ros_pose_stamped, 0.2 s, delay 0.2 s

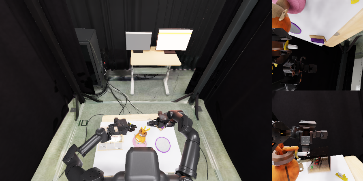R 458 -111 233, -12 99 -2, -21 -4 -98, 0. L 448 16 178, 24 -90 -37, 32 -29 90, 26. Camera -42 38 1211, 68 -4 -73, -3 -100 2
right_pose: {position: {x: 0.4580, y: -0.1114, z: 0.2328}, orientation: {x: -0.712, y: 0.033, z: 0.118, w: 0.691}}
right_gripper: {position: 0.0000}
left_pose: {position: {x: 0.4484, y: 0.0161, z: 0.1776}, orientation: {x: 0.803, y: 0.206, z: 0.007, w: 0.559}}
left_gripper: {position: 0.0256}

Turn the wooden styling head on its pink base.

right_pose: {position: {x: 0.4577, y: -0.1148, z: 0.2312}, orientation: {x: -0.713, y: 0.035, z: 0.119, w: 0.690}}
left_pose: {position: {x: 0.4538, y: 0.0248, z: 0.1802}, orientation: {x: 0.802, y: 0.211, z: 0.011, w: 0.559}}
